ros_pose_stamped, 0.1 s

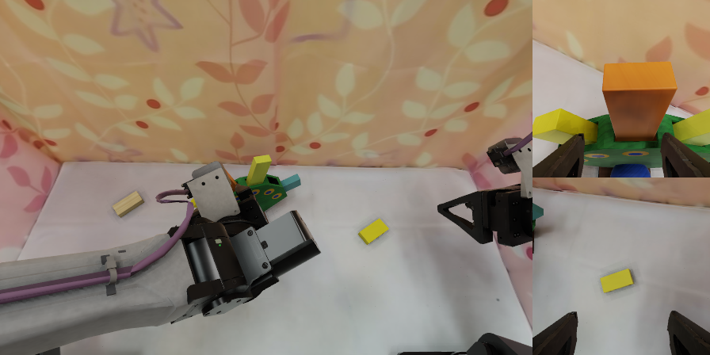R 227 -301 190, 50 36 -79, 26 -93 -26, 58. L 268 69 152, 85 20 -49, 34 -91 22, 49. Camera 53 3 574, 52 -1 -86, -1 -100 0
right_pose: {position: {x: 0.2272, y: -0.3009, z: 0.1902}, orientation: {x: -0.942, y: -0.088, z: -0.278, w: 0.164}}
right_gripper: {position: 0.0575}
left_pose: {position: {x: 0.2678, y: 0.0693, z: 0.1522}, orientation: {x: 0.838, y: 0.208, z: 0.505, w: 0.007}}
left_gripper: {position: 0.0488}

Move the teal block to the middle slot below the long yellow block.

right_pose: {position: {x: 0.2269, y: -0.3008, z: 0.1902}, orientation: {x: -0.942, y: -0.087, z: -0.278, w: 0.164}}
right_gripper: {position: 0.0583}
left_pose: {position: {x: 0.2457, y: 0.0704, z: 0.1623}, orientation: {x: 0.869, y: 0.176, z: 0.463, w: -0.005}}
left_gripper: {position: 0.0495}
